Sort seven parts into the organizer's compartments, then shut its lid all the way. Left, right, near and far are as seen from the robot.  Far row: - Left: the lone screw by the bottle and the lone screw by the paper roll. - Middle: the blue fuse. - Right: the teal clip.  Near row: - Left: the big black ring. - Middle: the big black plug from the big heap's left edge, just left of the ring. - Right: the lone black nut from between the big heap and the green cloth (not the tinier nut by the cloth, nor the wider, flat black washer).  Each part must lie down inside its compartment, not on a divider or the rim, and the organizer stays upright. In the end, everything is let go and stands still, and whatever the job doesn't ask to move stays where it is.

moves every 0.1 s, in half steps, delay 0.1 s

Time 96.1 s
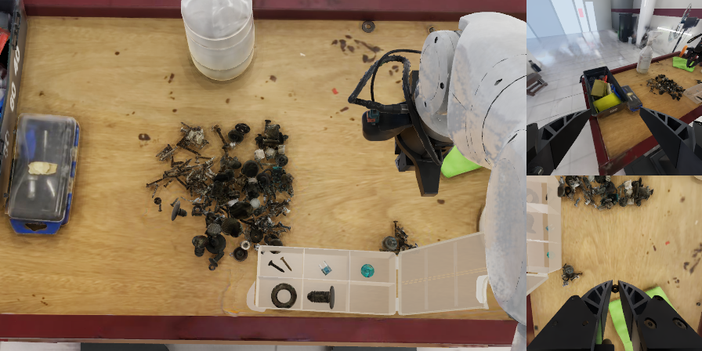C574 R545714314490599499495500600010e545587265 L392672275531558575592502461090e406675168

hold
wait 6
R494500493e499496497
R477504472501502503490e493486490
R456508441500504504490e484476482
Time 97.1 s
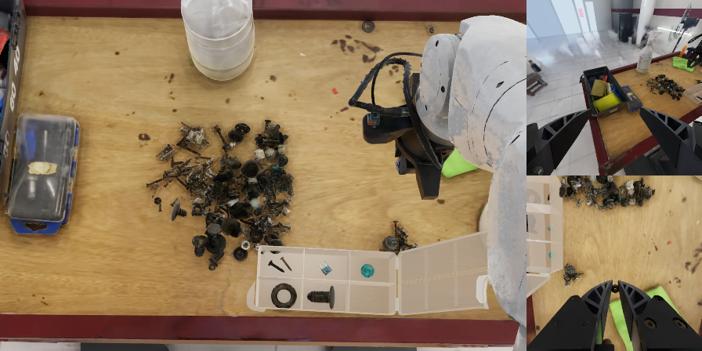C574 R545714312489599500496500600010e545586264 L392672275531558575592502461090e406675168

R445508411498506504490e477468472
R450508391499506502490e473464466
R462508377499506497490e470464463
R478506370496506494490e471466461
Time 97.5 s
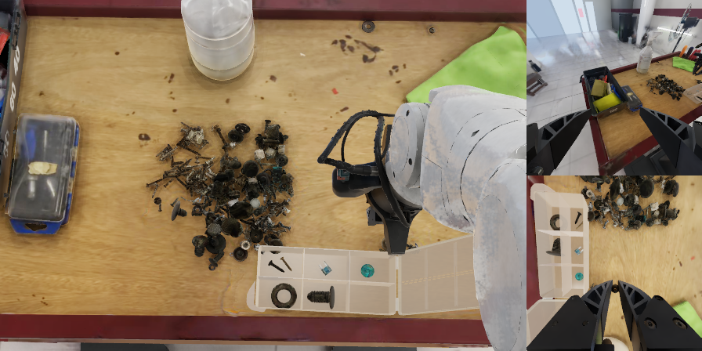C574 R535715295487599502501498600010e541580259 L392672275531558575592502461090e406675168

R491502380495504491490e476472465
R503498403498502490490e480478471
R503498438498502495490e487486481
R502500475e494496493
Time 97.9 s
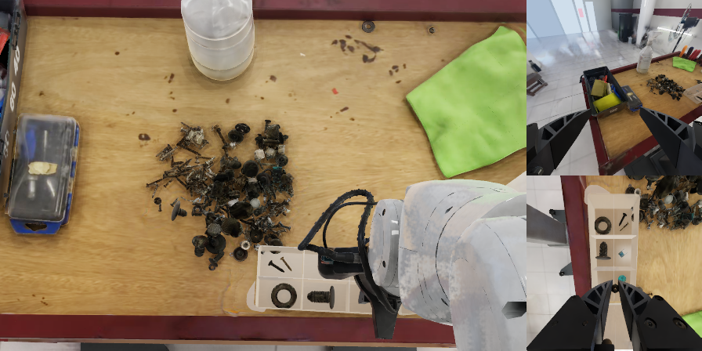C574 R534716273492600501505500600010e537574253 L392672275531558575592502461090e406675168

R502500496
hold
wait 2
R500512496
R497524492
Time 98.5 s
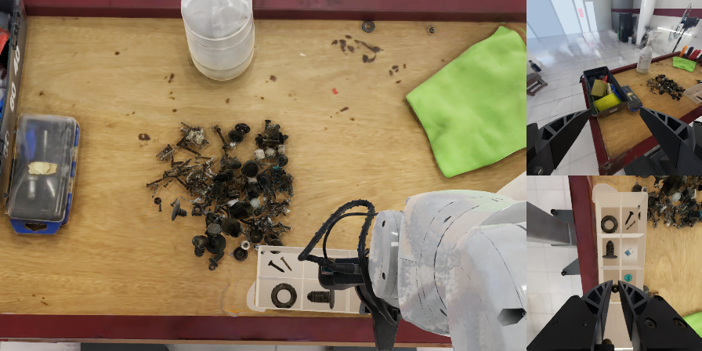C574 R534716272493600501505499600010e536575253 L392672275531558575592502461090e406675168

R497528488
R496528489
R496518494
R496516498
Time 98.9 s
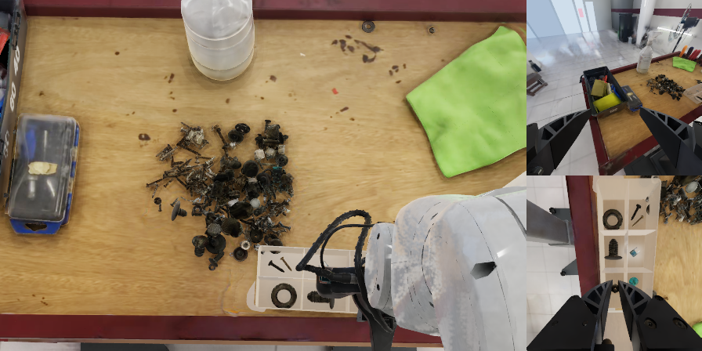C574 R534721270493600500505500600010e535578256 L392672275531558575592502461090e406675168

R497520503
R497522501
R500516500e511514514
R500506500500498500514e512506507
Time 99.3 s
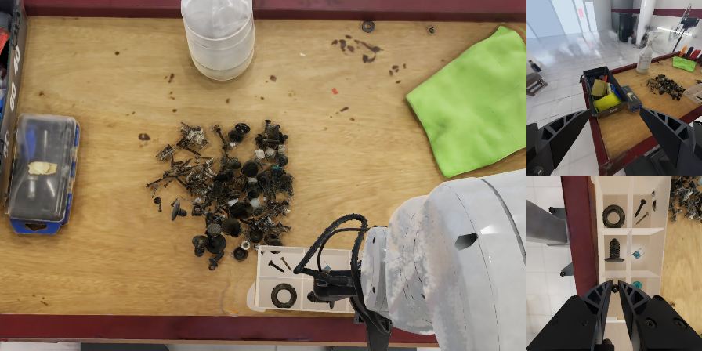C574 R534725269493600500505500600010e535581259 L392672275531558575592502461090e406675168

R497502501500498500507
hold
hold
hold
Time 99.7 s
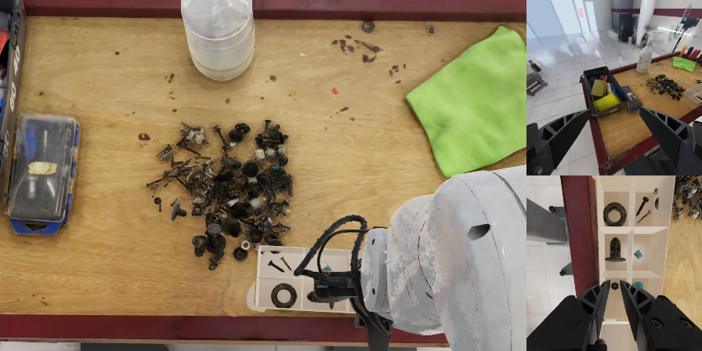C574 R534725269493600500504500600017e536581259 L392672275531558575592502461090e406675168

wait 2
R499488502
R499476502
R500470500
R500482496
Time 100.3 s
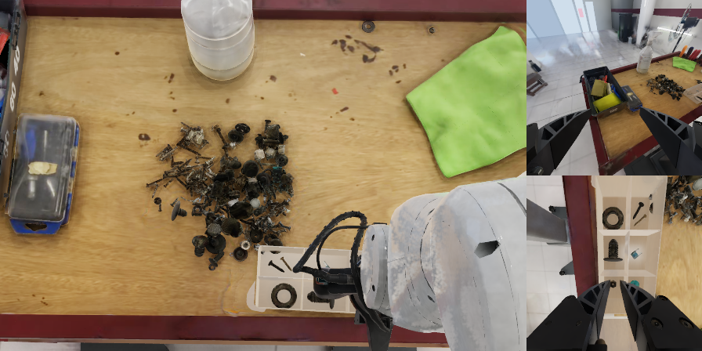C574 R533722270493600500504500600017e536579258 L392672275531558575592502461090e406675168

R500482496
R500476496
R500470500
R499482497
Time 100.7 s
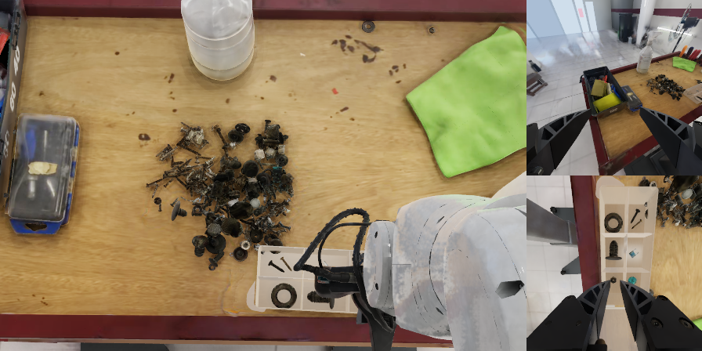C574 R533717270493600500504500600017e537575254 L392672275531558575592502461090e406675168

R499494497
R500500496
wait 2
R504492502e505494493
R511474516500504504500e513482480
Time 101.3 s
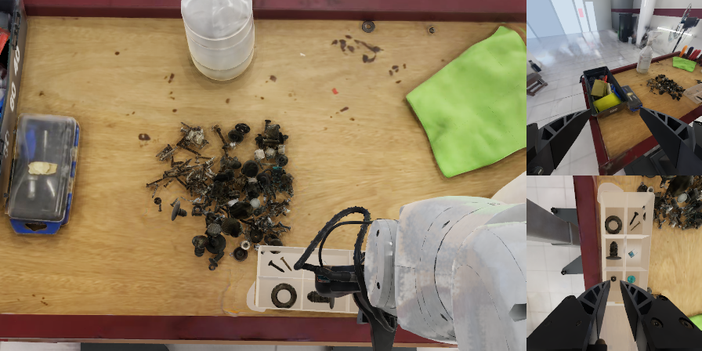C574 R533716270493600500504500600017e538573251 L392672275531558575592502461090e406675168

R521450531503506508500e521470461
R532424542504506511500e530458441
R538404543504504511500e537454427
R545392537505504513500e540456413
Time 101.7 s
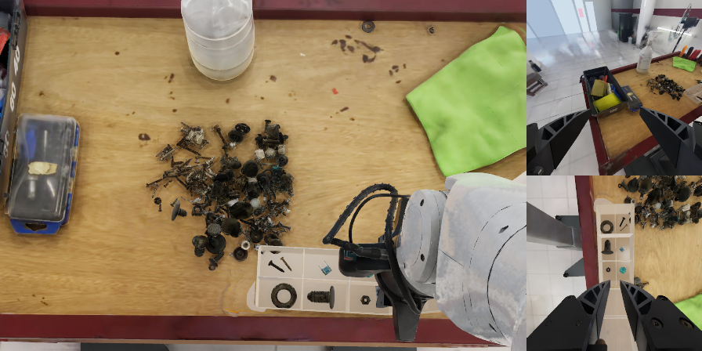C574 R539701275486599500507501600017e543566240 L392672275531558575592502461090e406675168

R547388523504502515500e543462407
R551390509505500513500e542470405
R547400497505498513500e538478408
R542416488504498511500e533488420
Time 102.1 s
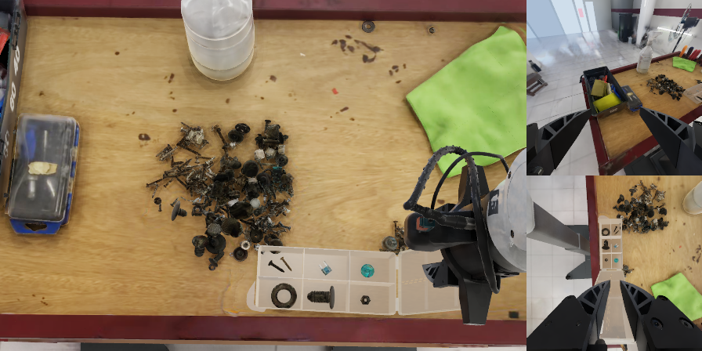C574 R548679276476597501505501600017e551560223 L392672275531558575592502461090e406675168

R535438485501498507500e527494440
R521462492e516498463
R509484500e506500485
R504496502
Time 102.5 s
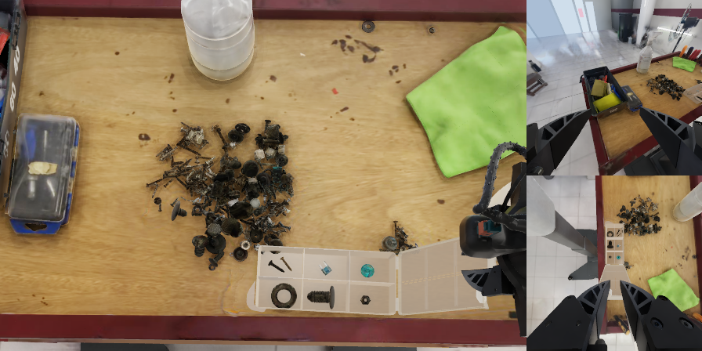C574 R553671273473596501504500600017e555558213 L392672275531558575592502461090e406675168

hold
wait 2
R513502501501500507500
R522506501501500513500
R527510499501502513500
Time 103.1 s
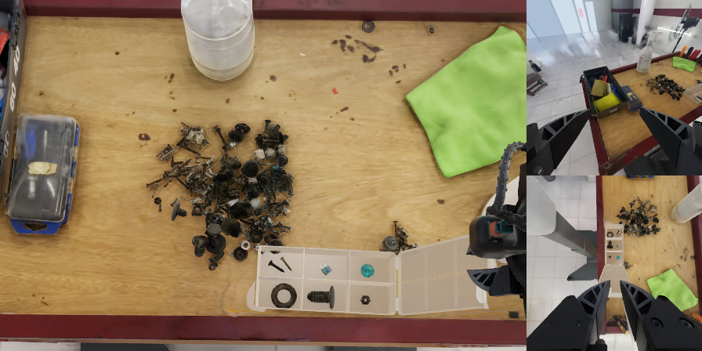C574 R555671273469595501504500600017e558559213 L392672275531558575592502461090e406675168

R525510498501502512500
R524510500501502513500
R526512500501502513500
R527512499501502513500
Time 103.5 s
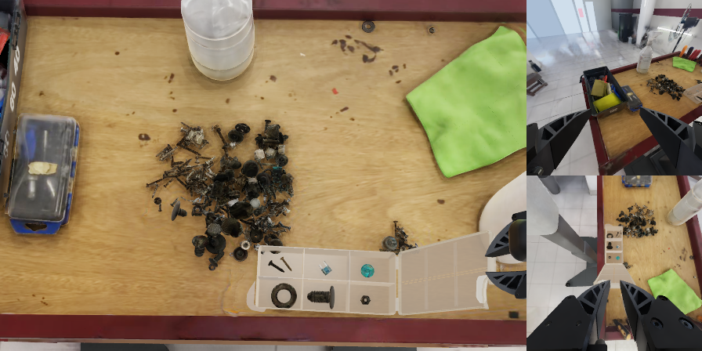C574 R560673273461592502504500600017e565561215 L392672275531558575592502461090e406675168

R522510501500500511500
R511518500498500510500
R500526500500500509500
R496526500501502507500
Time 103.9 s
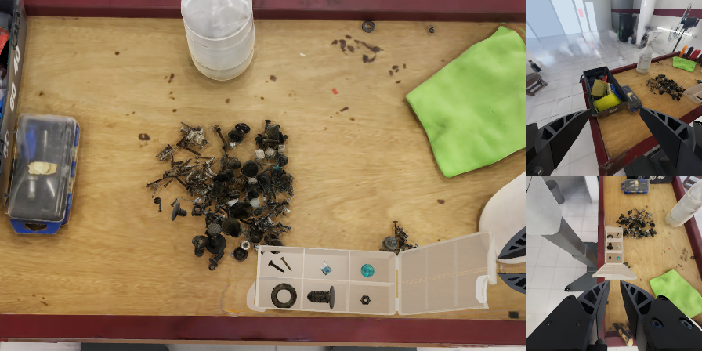C574 R563676273454589502504500600017e572563217 L392672275531558575592502461090e406675168

R487522499
R481522498498500504500
R479524497
R484518497
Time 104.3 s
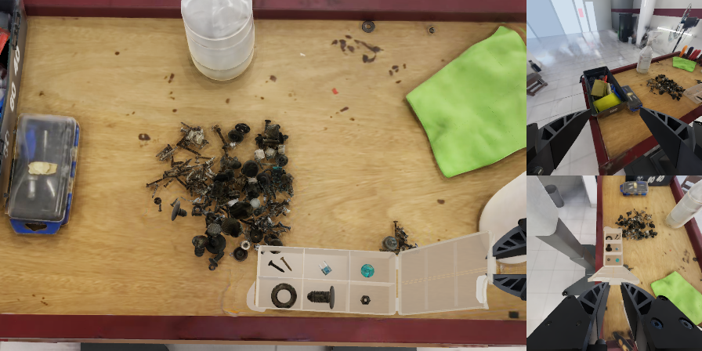C574 R561680274451587503505499600017e575565220 L392672275531558575592502461090e406675168

R477510497
R471506501
R470504500
R474502500499500497500
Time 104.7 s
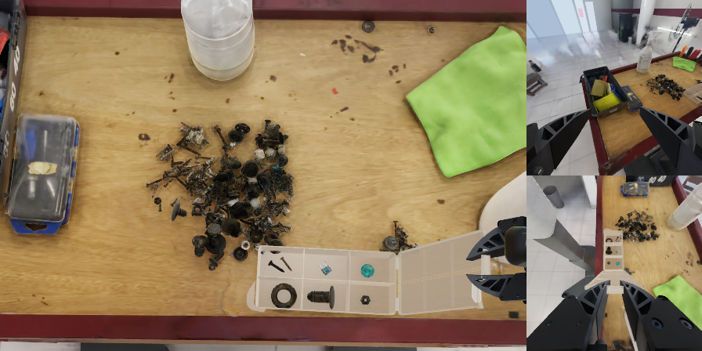C574 R555682274451587503505500600017e574565222 L392672275531558575592502461090e406675168

R472504499
R470506498500498496500
R470506498
R472506499
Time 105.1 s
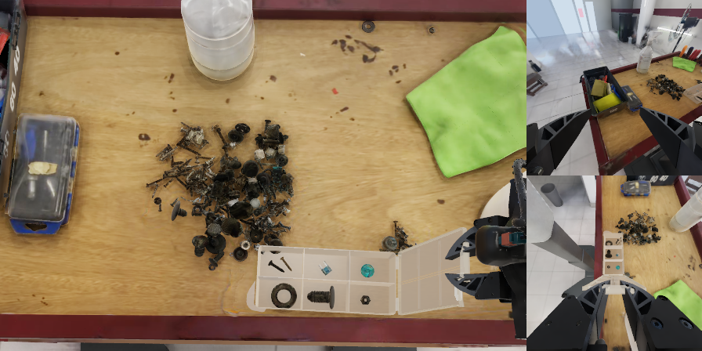C574 R550683274453588503504500600017e571564223 L392672275531558575592502461090e406675168

R472508499499500497500
R472510499498500495500
R470510498
R473508497500498496500
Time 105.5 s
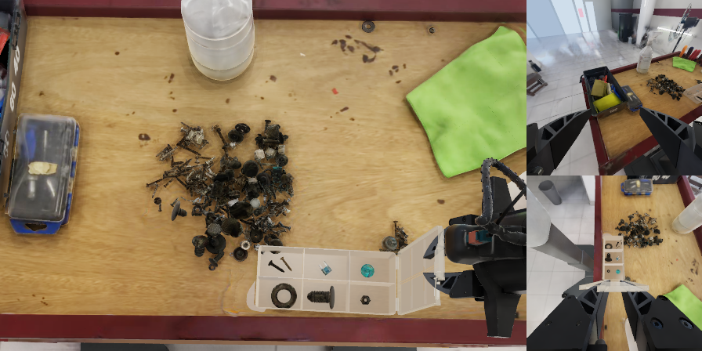C574 R545684274455589502505500600017e569563224 L392672275531558575592502461090e406675168

R473510497
R472512499500500496500
R473512497498500495500
R475510498
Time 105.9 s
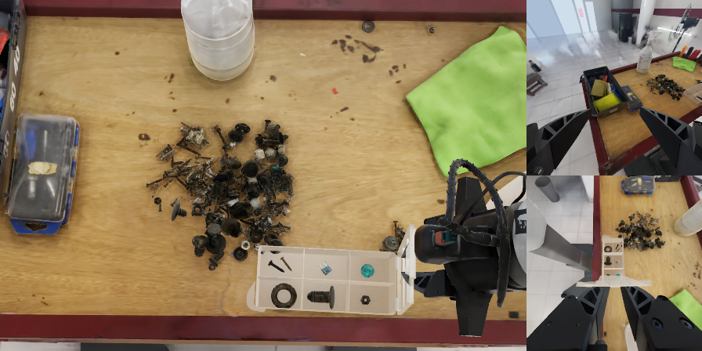C574 R540686275457590502505500600017e566563226 L392672275531558575592502461090e406675168

R475512498500500496500
R475514498501500494500
R473516497
R475514498497498497500
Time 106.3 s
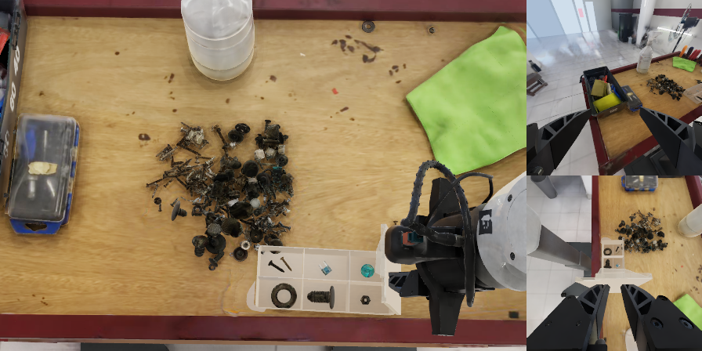C574 R535688275460592503505499600017e562563228 L392672275531558575592502461090e406675168

R476514496498498495500
R477516498501500494500
R476518496498500495500
R476516496
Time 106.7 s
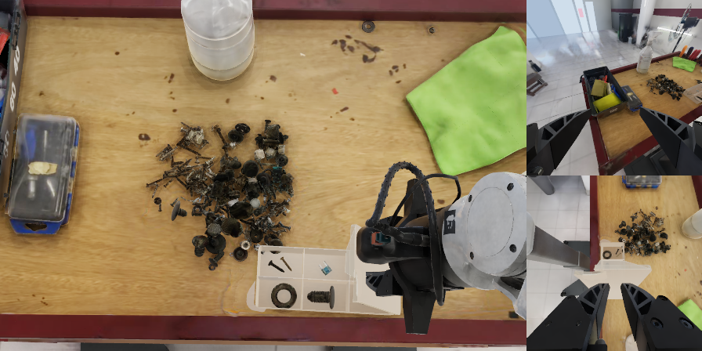C574 R529691275463593502505500600017e558563232 L392672275531558575592502461090e406675168

R477516498500498496500
R478518501501498494500
R477518498501498494500
R478516499500500496500
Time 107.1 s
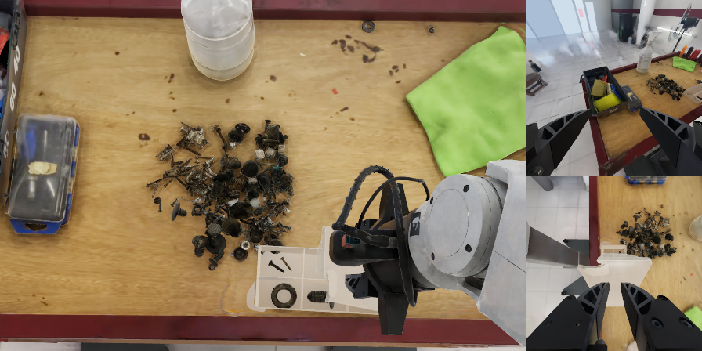C574 R525694275466594502504500600017e555564235 L392672275531558575592502461090e406675168

R479518497498500495500
R478520499
R478520501500498496500
R480518500501500494500
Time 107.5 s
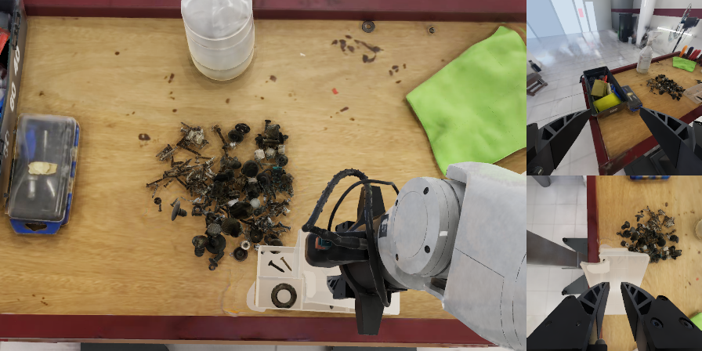C574 R521698275469595501505500600017e551565239 L392672275531558575592502461090e406675168

R480520500
R480522500500498496500
R480522500499498493500
R480520500
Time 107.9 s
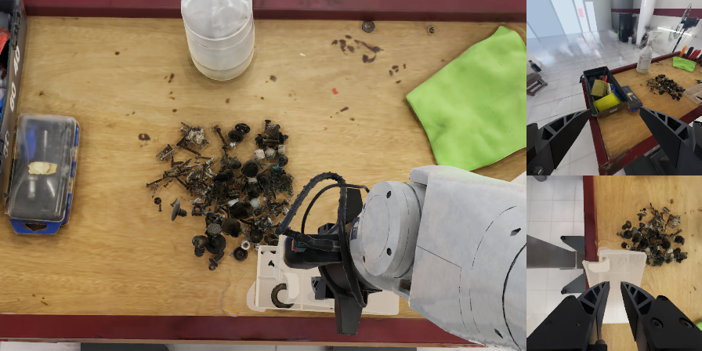C574 R517701275472596501505500600017e547567243 L392672275531558575592502461090e406675168

R482520501500500496500
R483522499
R480524500500498496500
R483522499
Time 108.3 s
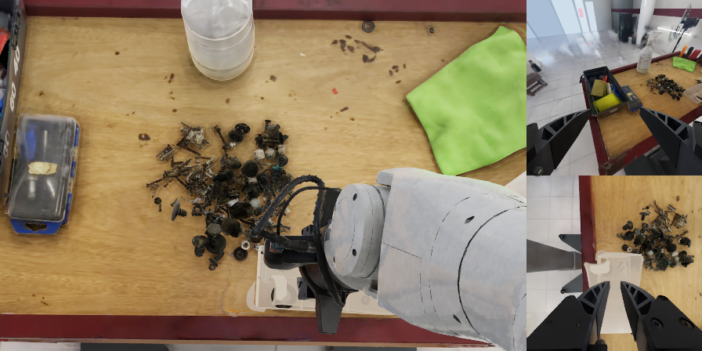C574 R512706275476597501505500600017e542570248 L392672275531558575592502461090e406675168

R483522499500500496500
R485524500501500494500
R483526499
R485524500500498496500
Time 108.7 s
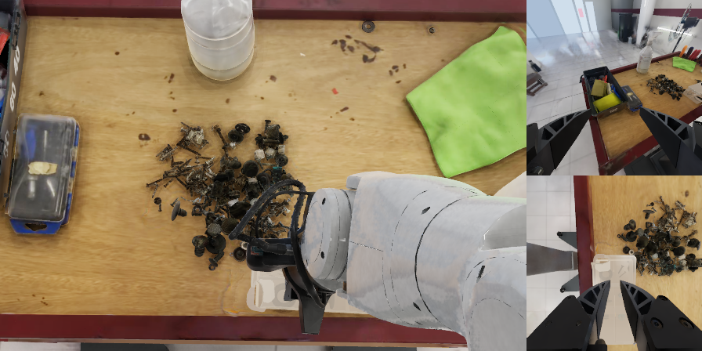C574 R510710276478598501505500600017e538573251 L392672275531558575592502461090e406675168

R485524500
R482524501500500496500
R483526499498500495500
R483524499500498496500
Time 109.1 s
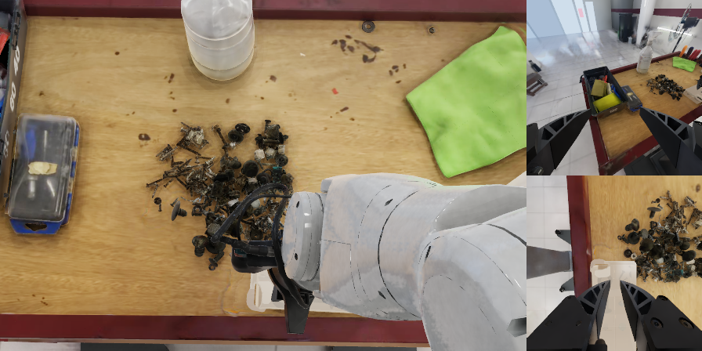C574 R506715276481598501505500600017e535576254 L392672275531558575592502461090e406675168

R492516499
R496510498e510510513
R500508500e514508513
R498508499
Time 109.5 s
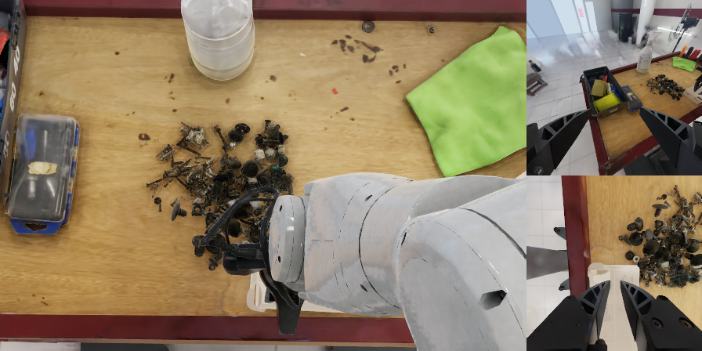C574 R505718276483599501504500600017e533579257 L392672275531558575592502461090e406675168

R498504499
R498504499
R503492499500500500540
R504480500500500500540
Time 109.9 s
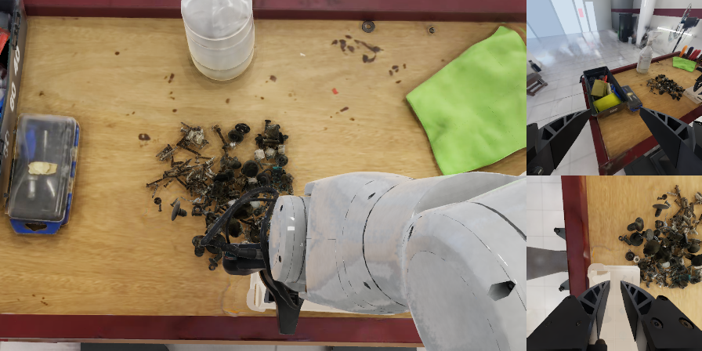C574 R505718276482598501504500600030e534578257 L392672275531558575592502461090e406675168

R507472499500500500540
R505472498500500500538
R506472496500500500526
R506472496500500500510
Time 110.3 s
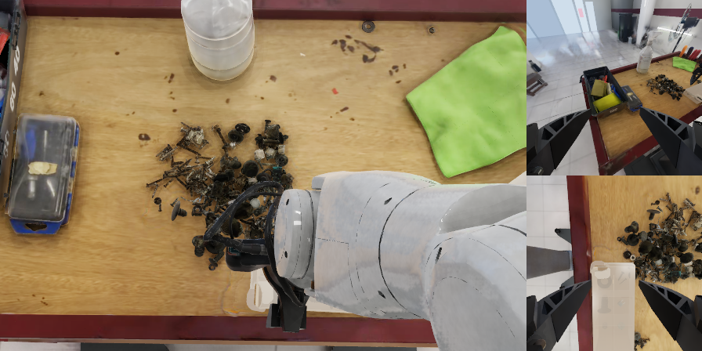C574 R506713276482598501504500600082e536575253 L392672275531558575592502461090e406675168

R506472496
R506474496
R505474498
R506472496
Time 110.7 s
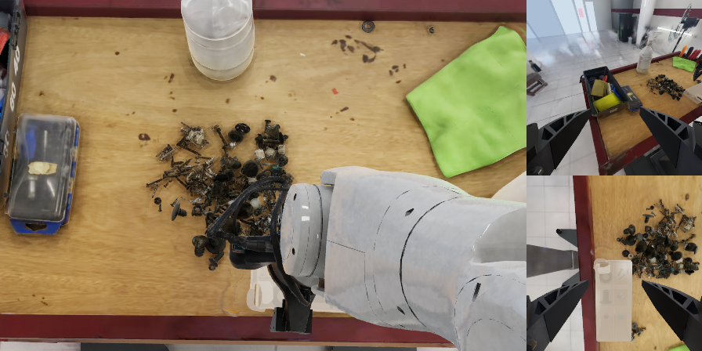C574 R507707276482598501504500600088e539571249 L392672275531558575592502461090e406675168

R505472498
R507472499
R503484497
R502496496
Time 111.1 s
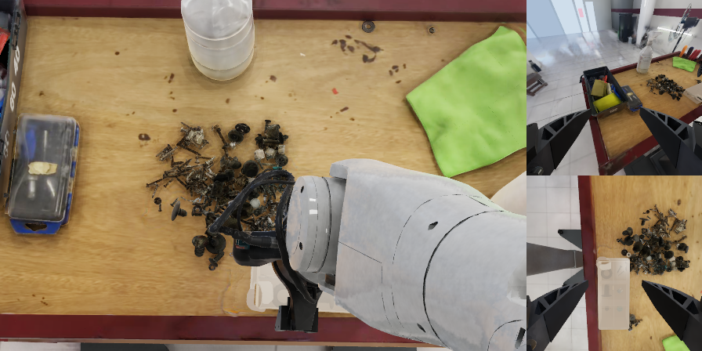C574 R508701276482598501504500600088e541568244 L392672275531558575592502461090e406675168

R502502496
hold
hold
hold
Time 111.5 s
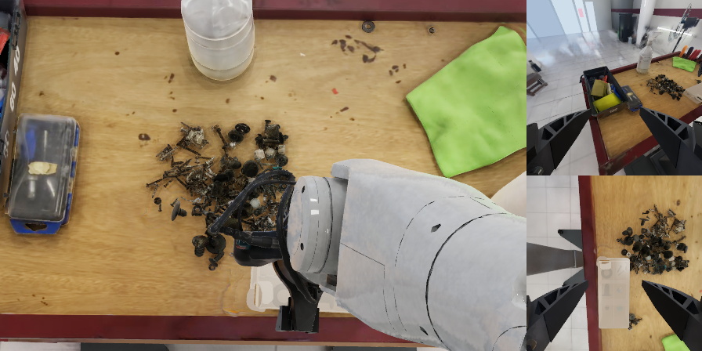C574 R509701276482598501504500600088e541568244 L392672275531558575592502461090e406675168

hold
hold
hold
hold
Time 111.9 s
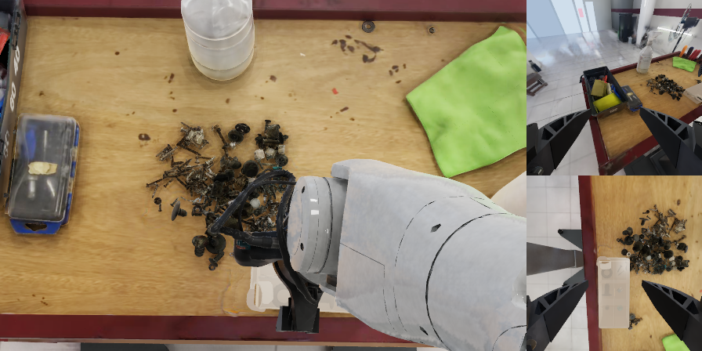C574 R509701276482598501504500600088e541568244 L392672275531558575592502461090e406675168

hold
hold
hold
hold
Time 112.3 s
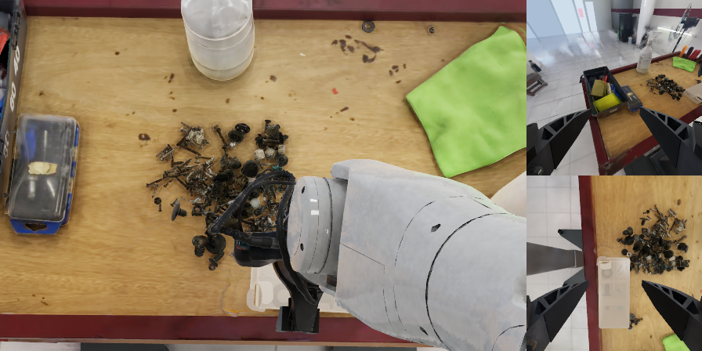C574 R509701276482598501504500600088e541568244 L392672275531558575592502461090e406675168

hold
hold
hold
hold
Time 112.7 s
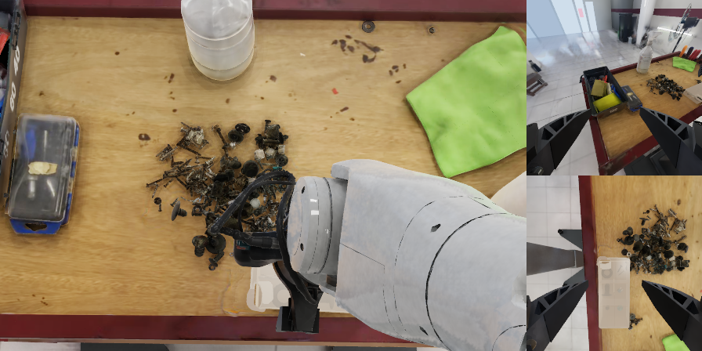C574 R509701276482598501504500600088e541568244 L392672275531558575592502461090e406675168

done
